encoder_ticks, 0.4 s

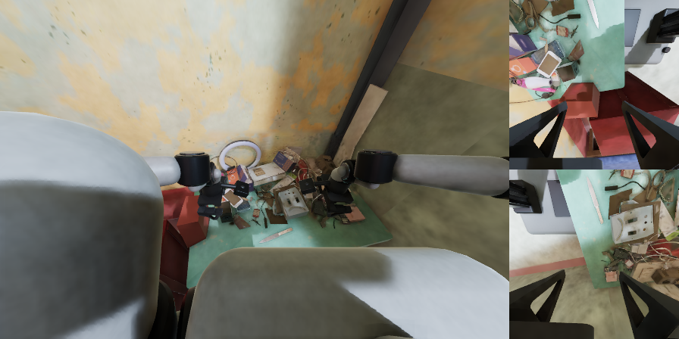R joints -53 74 -74 -141 -7 59 -57, 347 -189 310, 0 -1 -100, 100 -3 0, 89. L joints -53 74 -76 -142 -8 59 -57, 338 186 307, -1 1 -100, -100 -1 1, 89. Torso joints 440. Base. Camera 66 61 762, 70 -1 -72, 0 -100 1
1446,2885,1207,440,1973,2722,1396,89,1442,2886,1189,432,1962,2718,1394,89,440,0,0,2048

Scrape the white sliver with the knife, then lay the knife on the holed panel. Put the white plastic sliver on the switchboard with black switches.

1446,2885,1207,440,1973,2722,1396,89,1442,2886,1189,432,1962,2718,1394,90,440,20,-1,2048
